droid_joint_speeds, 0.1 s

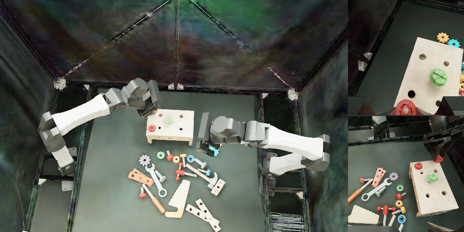R joints 0 73 81 -48 1 0, 64 -130 265, 15 75 -64, 98 -19 1, 74. L joints 24 100 90 -39 11 13, 229 74 177, 21 -65 -73, -96 -28 -2, 30. Camera -274 -38 1347, 38 1 -93, 2 -100 0

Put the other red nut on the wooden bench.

[0.00, 0.00, 0.00, 0.00, 0.00, 0.00, 0.00, 0.00, 0.02, 0.00, -0.01, 0.01, 0.00, 1.00]
